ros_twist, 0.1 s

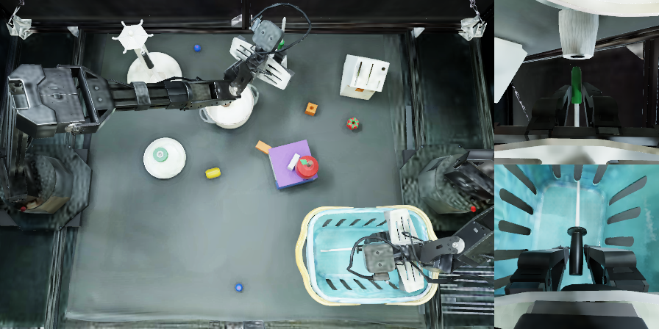R -138 -268 73, 0 40 -91, 99 14 7, 15. L 319 -80 104, 73 -57 -39, 61 79 0, 12. Camera -120 0 850, 21 0 -98, 0 -100 0

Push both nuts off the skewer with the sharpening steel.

right_twist: {linear: {x: 0.000, y: 0.000, z: 0.000}, angular: {x: 0.00, y: 0.00, z: 0.00}}
right_gripper: {position: 0.000}
left_twist: {linear: {x: 0.000, y: 0.000, z: 0.000}, angular: {x: 0.00, y: 0.00, z: 0.00}}
left_gripper: {position: 0.000}
